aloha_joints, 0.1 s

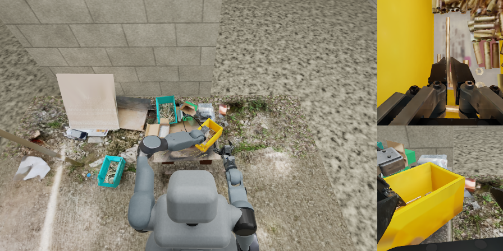R joints -77 77 30 116 11 -24 -5, 543 -209 179, 96 15 -25, 16 -99 1, 101. L joints -20 -84 87 -64 -105 33 -25, 655 -87 53, 51 -19 -84, -65 -72 -23, 6. Camera -112 3 1416, 54 1 -84, 1 -100 -1
[-0.349, -1.475, 1.511, -1.112, -1.827, 0.568, -0.439, 0.06, -1.345, 1.351, 0.526, 2.018, 0.192, -0.412, -0.079, 1.00]

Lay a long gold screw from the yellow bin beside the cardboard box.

[-0.380, -1.439, 1.498, -1.184, -1.845, 0.575, -0.470, 0.00, -1.345, 1.351, 0.526, 2.018, 0.192, -0.412, -0.079, 1.00]
